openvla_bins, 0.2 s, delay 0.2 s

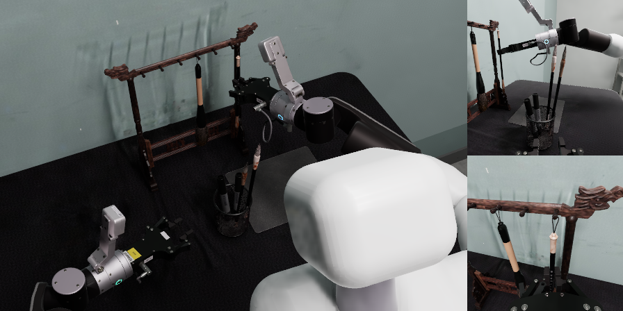R 12 -164 1345, -62 -39 68, 77 -47 43, 6. L -108 155 1235, 75 -40 52, 65 56 -51, 32. Camera 1179, -1 -64 -76

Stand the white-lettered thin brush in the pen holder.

134 118 100 115 113 147 0 128 110 118 115 136 102 137
